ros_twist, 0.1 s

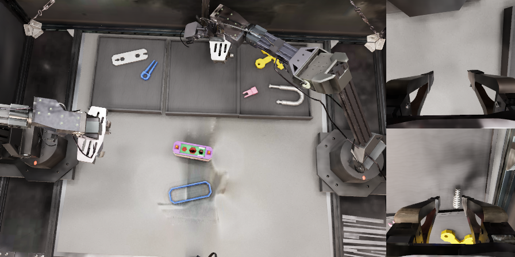R 341 -74 35, -3 -16 -99, 100 -9 -2, 31. L 12 273 102, 1 -1 -100, 99 -13 1, 49. Camera -164 10 1061, 23 1 -97, 5 -100 0

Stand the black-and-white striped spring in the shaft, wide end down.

right_twist: {linear: {x: 0.018, y: 0.014, z: -0.020}, angular: {x: -0.01, y: 0.06, z: 0.13}}
right_gripper: {position: 0.030}
left_twist: {linear: {x: 0.000, y: 0.000, z: 0.000}, angular: {x: 0.00, y: 0.00, z: 0.00}}
left_gripper: {position: 0.049}
